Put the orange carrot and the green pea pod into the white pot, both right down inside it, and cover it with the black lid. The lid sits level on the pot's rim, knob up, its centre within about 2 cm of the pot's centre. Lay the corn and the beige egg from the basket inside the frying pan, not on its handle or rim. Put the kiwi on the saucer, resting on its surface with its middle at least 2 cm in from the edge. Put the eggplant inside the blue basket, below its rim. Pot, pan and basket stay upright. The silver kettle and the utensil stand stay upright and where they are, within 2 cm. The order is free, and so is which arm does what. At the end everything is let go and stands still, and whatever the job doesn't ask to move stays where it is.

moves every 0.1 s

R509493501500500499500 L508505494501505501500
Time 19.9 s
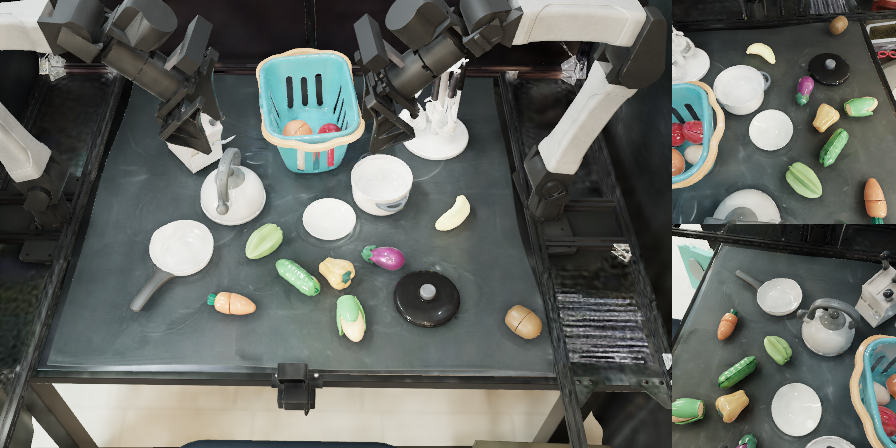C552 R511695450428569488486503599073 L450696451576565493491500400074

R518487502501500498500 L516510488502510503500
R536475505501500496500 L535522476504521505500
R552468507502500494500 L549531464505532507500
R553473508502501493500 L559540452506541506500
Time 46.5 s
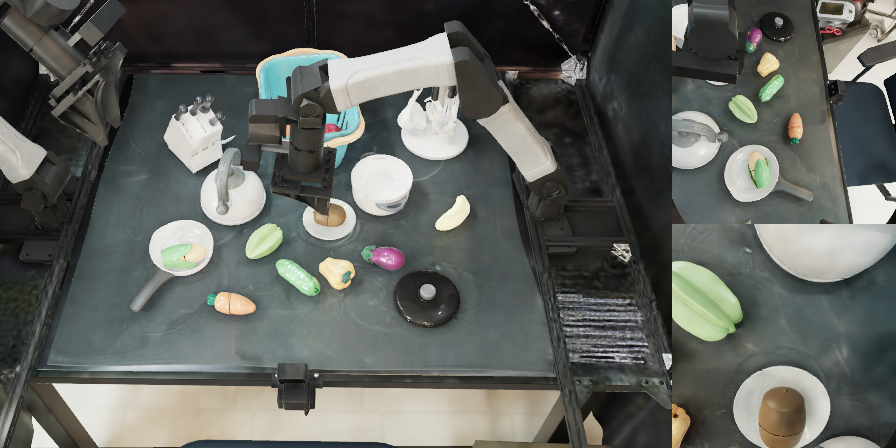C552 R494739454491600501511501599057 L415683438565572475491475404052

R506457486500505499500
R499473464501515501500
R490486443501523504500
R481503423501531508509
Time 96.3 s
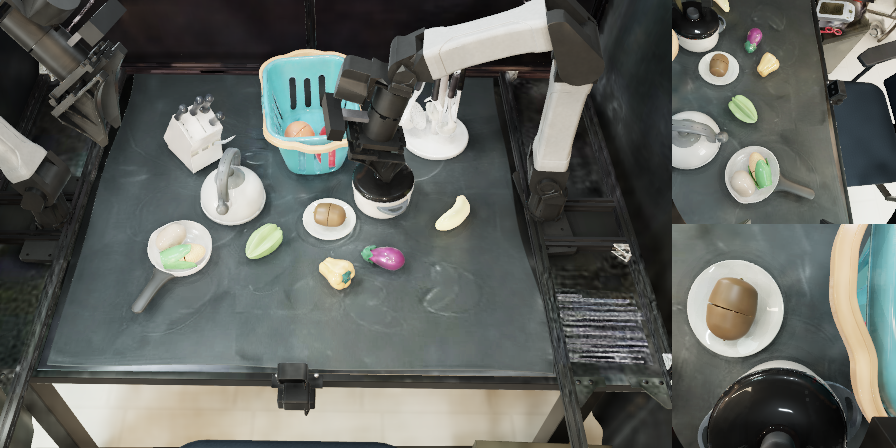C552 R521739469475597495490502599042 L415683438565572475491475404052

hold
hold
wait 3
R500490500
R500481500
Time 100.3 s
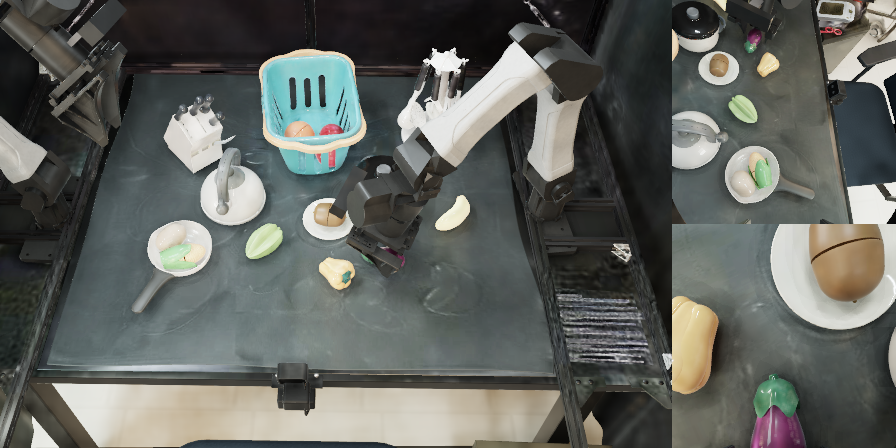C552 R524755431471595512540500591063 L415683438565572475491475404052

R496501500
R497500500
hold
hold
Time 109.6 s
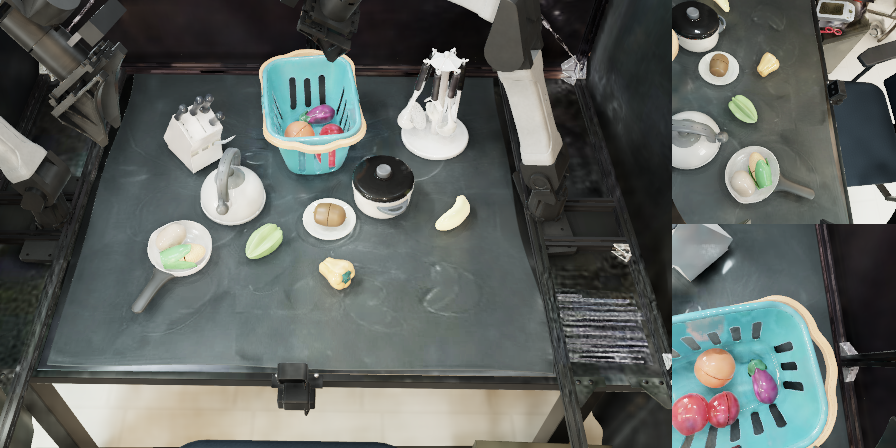C552 R498708520457587524516481597052 L416683438565572475491475404052

hold
hold
hold
hold
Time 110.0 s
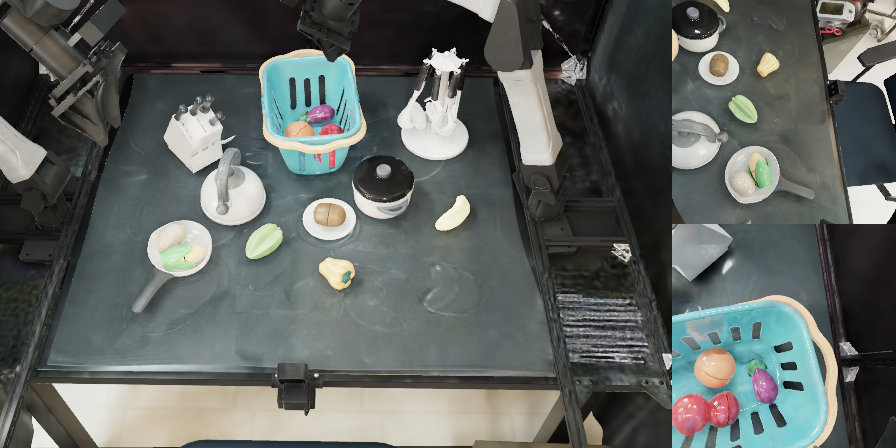C552 R498708520457587524516481597052 L416683438565572475491475404052

hold
hold
hold
hold
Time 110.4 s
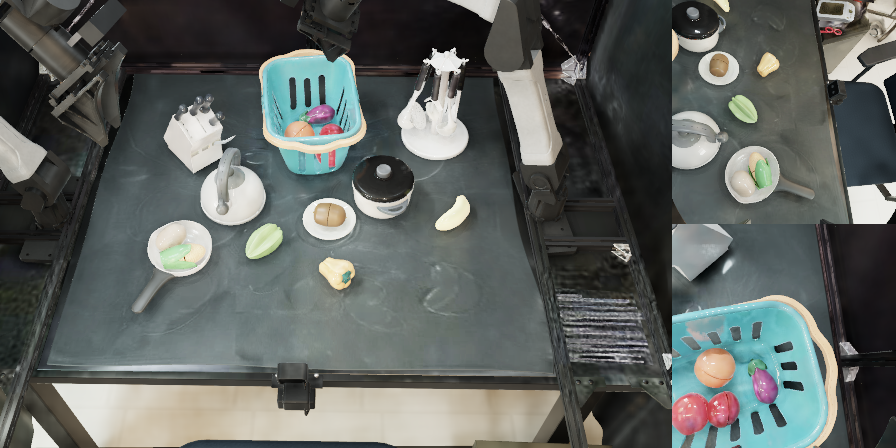C552 R498708520457587524516481597052 L416683438565572475491475404052

done
